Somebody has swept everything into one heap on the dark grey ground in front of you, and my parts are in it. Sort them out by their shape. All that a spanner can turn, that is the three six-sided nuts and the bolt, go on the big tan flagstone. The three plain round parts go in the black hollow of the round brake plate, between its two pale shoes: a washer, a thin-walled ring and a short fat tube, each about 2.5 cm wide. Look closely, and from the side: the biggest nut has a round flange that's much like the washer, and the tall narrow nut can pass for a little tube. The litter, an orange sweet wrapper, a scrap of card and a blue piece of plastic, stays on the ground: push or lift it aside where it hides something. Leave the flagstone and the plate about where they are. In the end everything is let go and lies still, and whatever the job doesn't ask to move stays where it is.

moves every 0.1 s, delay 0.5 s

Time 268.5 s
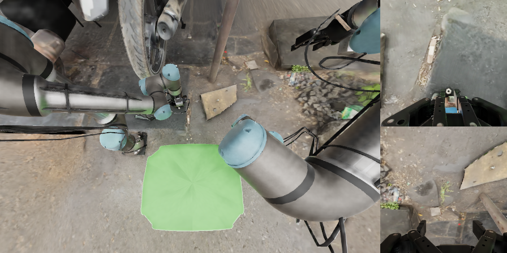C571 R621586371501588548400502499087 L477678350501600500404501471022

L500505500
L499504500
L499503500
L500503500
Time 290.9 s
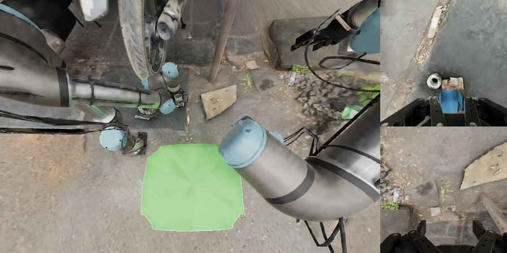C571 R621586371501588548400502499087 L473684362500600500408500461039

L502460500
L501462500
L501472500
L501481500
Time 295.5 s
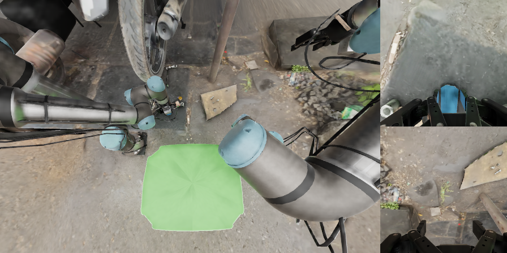C571 R621586371501588548400502499087 L457684341500600500408500462046

L502474501500502499500
L502469501500503499500
L505469504500517499500
L508470506500531500500
L512475510500550500478
L516480513500565500478
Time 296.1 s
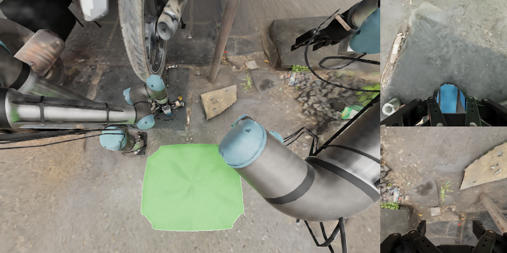C571 R621586371501588548400502499087 L457680341500600500408500462046

L520486517500575500478
L523492520500581500490
L528497524500584500485
L531500527500586500500
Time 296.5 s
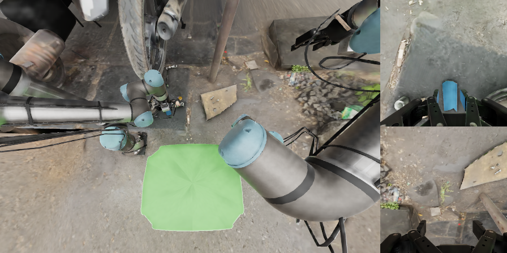C571 R621586371501588548400502499087 L458673342500600500402500478046

L531502527500581500500
L530503526500575500500
L524503521500557500500
L519503517500540500500
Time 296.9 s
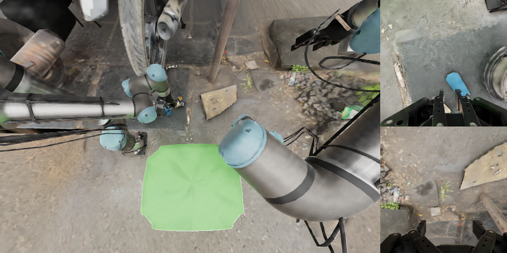C571 R621586371501588548400502499087 L463670346500600500408500539024

L514502512500524500500
L510501509500513500500
L506501506500506500500
L504500504
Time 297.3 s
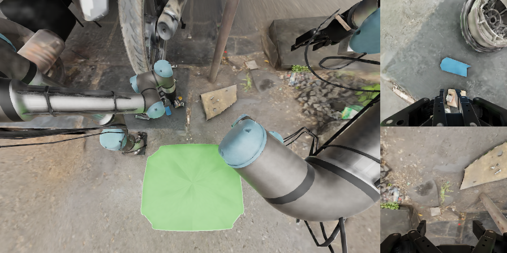C571 R621586371501588548400502499087 L470671352500600500450500587025

L502500502
hold
hold
hold
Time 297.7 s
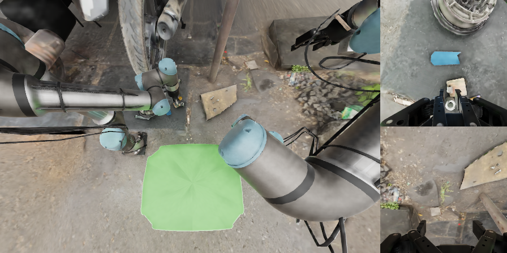C571 R621586371501588548400502499087 L473671354500600500468500595025

L501506500
L501512500
L500523499
L499534499
L499534499
L499530499
L499522499
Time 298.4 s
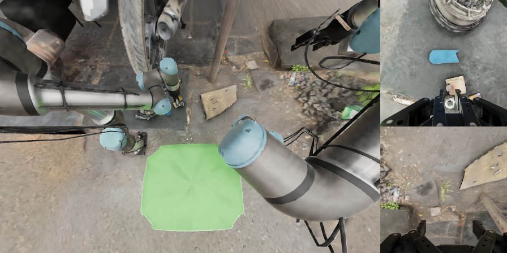C571 R621586371501588548400502499087 L474672355500600500469500595025

L499515499
L499509499
L499506499
L499504499
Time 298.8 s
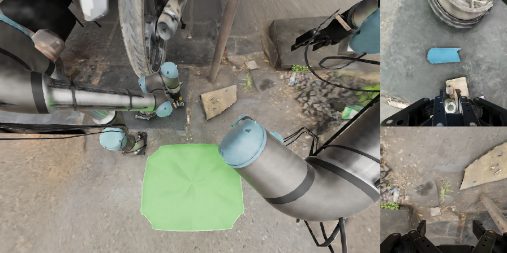C571 R621586371501588548400502499087 L474679355500600500469500595025

L499504499
L499503499499500500475
L499503499499500500475
L499501499500500500475
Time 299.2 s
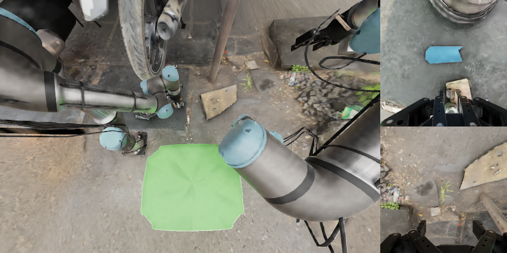C571 R621586371501588548400502499087 L474682355500600500469500595025

hold
L499500499500500500481
L499500499500500500486
L500494499500500500486
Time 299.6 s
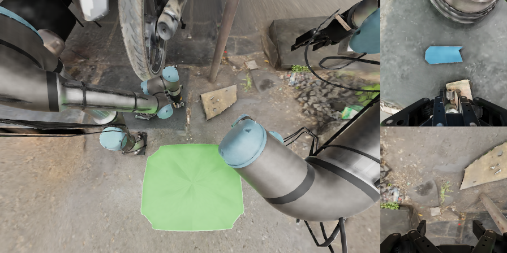C571 R621586371501588548400502499087 L474683355500600500469500595025

L500488499500500500486
L500476500
L501464500
L501463501
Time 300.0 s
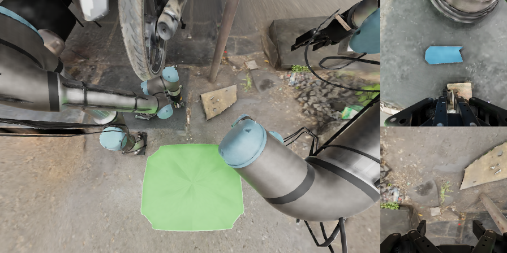C571 R621586371501588548400502499087 L474683355500600500469500595014

L501465501
L501474501
L501483500
L501490500
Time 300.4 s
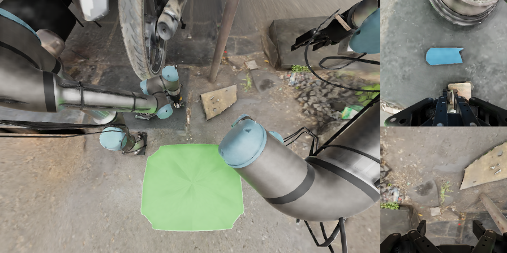C571 R621586371501588548400502499087 L474680355500600500469500595014

L501494500
L501496501
L501497501
L501498501
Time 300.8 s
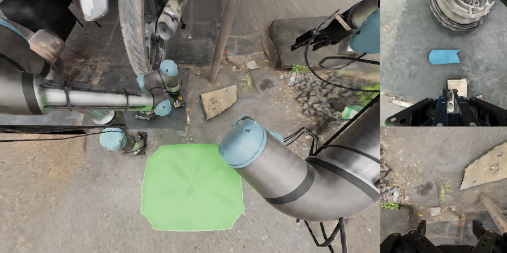C571 R621586371501588548400502499087 L474673355500600500469500595014

hold
hold
hold
hold
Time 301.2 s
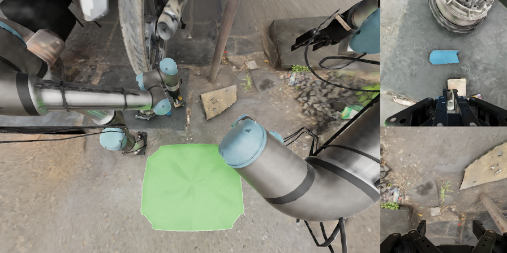C571 R621586371501588548400502499087 L474672355500600500469500595013

hold
L508501502
L517501503
L539501508
L559501512
L579500517
L592501520
L600501522
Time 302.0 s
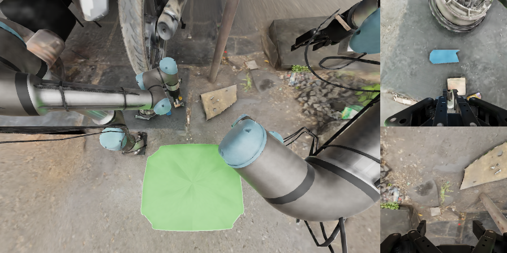C571 R621586371501588548400502499087 L475671355500600500469500595013

L605502522
L607502523
L608502523
L609502523
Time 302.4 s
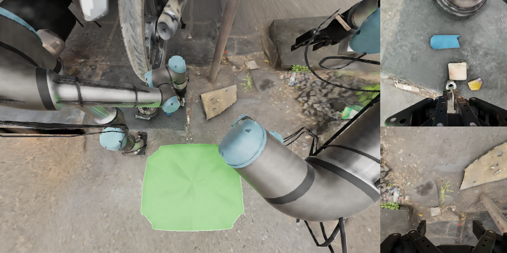C571 R621586371501588548400502499087 L489671359500600500469500595013

L609502523
L606503522
L603504521
L587512518
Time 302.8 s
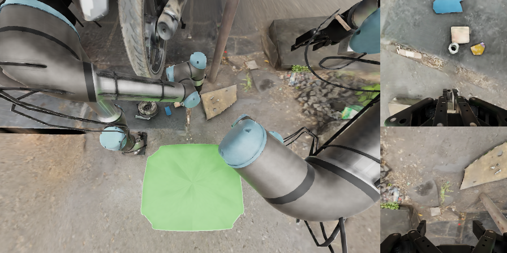C571 R621586371501588548400502499087 L515671364500600500469500595013

L572520514
L549525509
L530529505
L516525502
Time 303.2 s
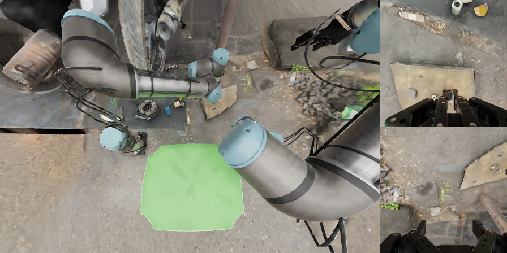C571 R621586371501588548400502499087 L541671370500600500469500595013

L508521501
L504515500
L502510499
L501506499500500500514
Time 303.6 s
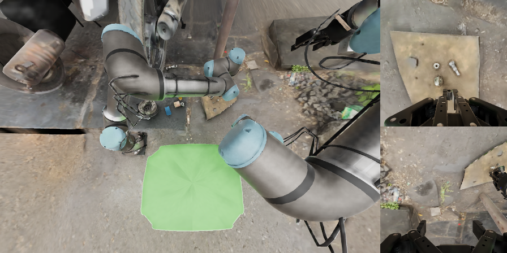C571 R621586371501588548400502499087 L557675374500600500469500595013

L501504499500500500512
L500504499500500501512
L500504498500500501512
L500503498500500501512
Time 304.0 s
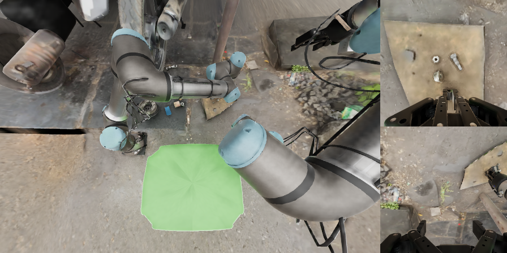C571 R621586371501588548400502499087 L559679374500600500469500595013

L500502499
hold
hold
hold
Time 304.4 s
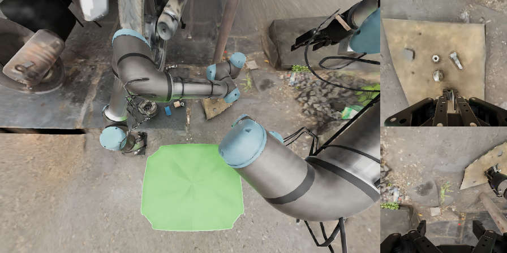C571 R621586371501588548400502499087 L559680374500600500469500595026

hold
L500490500
L500482500
L494471499
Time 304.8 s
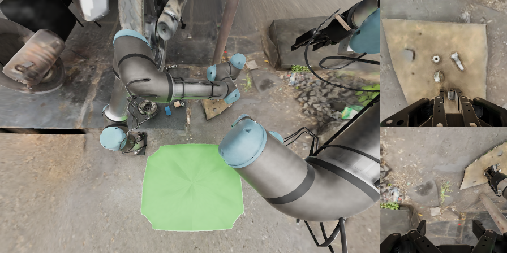C571 R621586371501588548400502499087 L559681374499600500469500595025

L489461499
L472464496
L456470494
L433482490
L416490487
L404495485500500499532
L396499484500499499532
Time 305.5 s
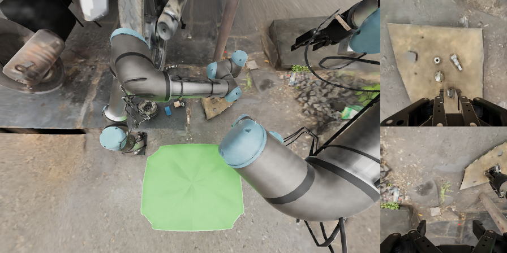C571 R621586371501588548400502499087 L557674374499600500469500595025

L392501483500499499532
L391502482500499499532
L390502482500499500525
L390502482500499500510
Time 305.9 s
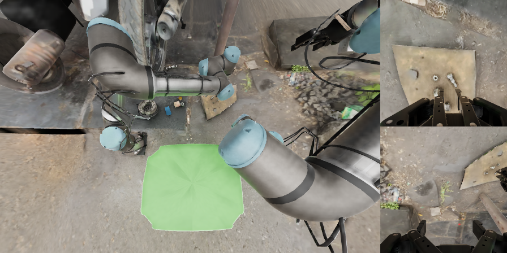C571 R621586371501588548400502499087 L541670371499600500469500595025

L390502482
L390503482
L401503484
L413503486
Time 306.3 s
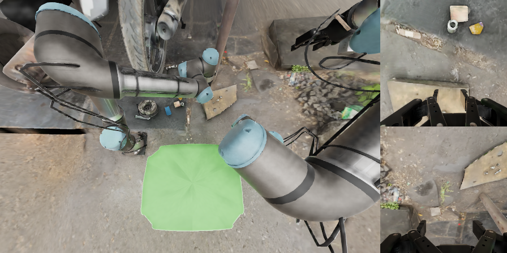C571 R621586371501588548400502499087 L515670367500600500468500595057

L435502489
L453502492
L471501495
L483500497
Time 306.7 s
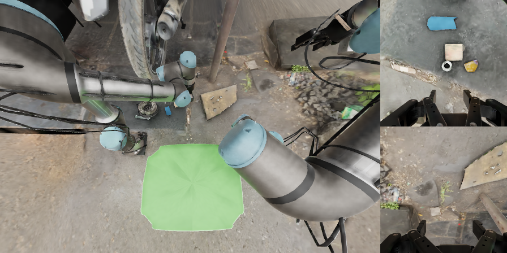C571 R621586371501588548400502499087 L489671363500600500468500595057

L491500499
L495500500
L498500500
hold
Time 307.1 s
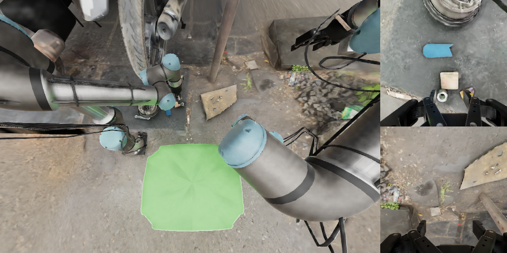C571 R621586371501588548400502499087 L474671360500600500468500595057

hold
hold
hold
hold
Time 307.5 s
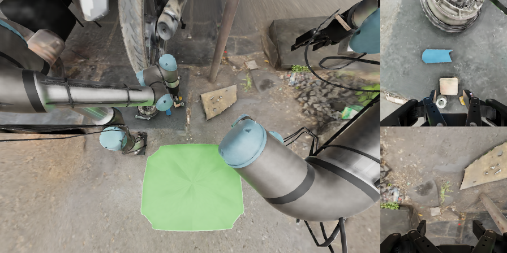C571 R621586371501588548400502499087 L473671360500600500468500595057

hold
L500507500
L499514500
L499529500
L499541499
L499542499
L499538499
L499528499
L500520500
L500513500499500500460
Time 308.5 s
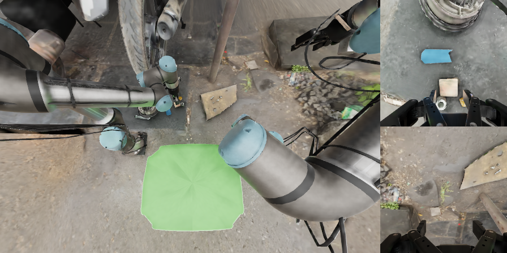C571 R621586371501588548400502499087 L472675360500600500468500595057

L500508500499499500460
L500505500499499500460
L500503499
L500502499500500500460
